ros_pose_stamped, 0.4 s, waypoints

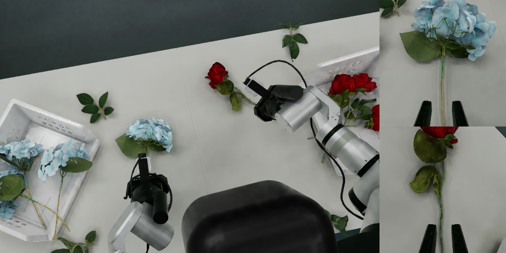R 466 -281 93, 44 10 -89, 61 -76 21, 17. L 314 126 86, 58 -5 -81, -10 -100 0, 24. Camera 138 42 1158, 28 -7 -96, -24 -97 0
right_pose: {position: {x: 0.4664, y: -0.2808, z: 0.0929}, orientation: {x: 0.910, y: 0.344, z: 0.231, w: 0.031}}
right_gripper: {position: 0.0169}
left_pose: {position: {x: 0.3142, y: 0.1258, z: 0.0856}, orientation: {x: 0.951, y: -0.048, z: 0.305, w: 0.013}}
left_gripper: {position: 0.0238}

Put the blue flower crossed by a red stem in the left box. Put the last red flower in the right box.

right_pose: {position: {x: 0.4828, y: -0.2741, z: 0.0426}, orientation: {x: 0.903, y: 0.363, z: 0.230, w: 0.022}}
right_gripper: {position: 0.0168}
left_pose: {position: {x: 0.3447, y: 0.1233, z: 0.0336}, orientation: {x: 0.951, y: -0.048, z: 0.306, w: 0.013}}
left_gripper: {position: 0.0243}
